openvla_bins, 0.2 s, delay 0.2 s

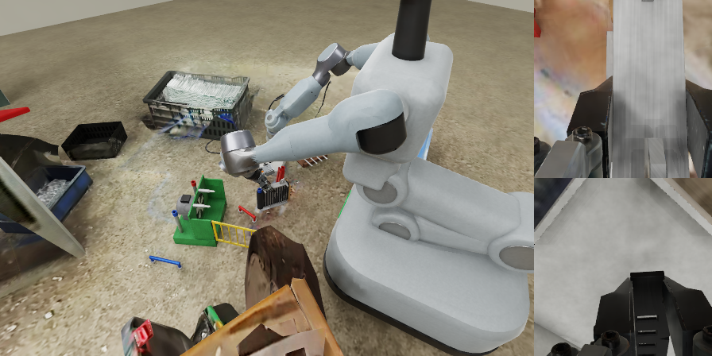R 22 -91 1531, -7 55 83, -93 28 -26, 15. L 27 50 1331, 53 42 73, 37 66 -65, 29. Camera 1090, 0 -70 -71

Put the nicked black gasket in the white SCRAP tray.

128 129 130 128 128 128 0 128 128 128 128 128 128 0
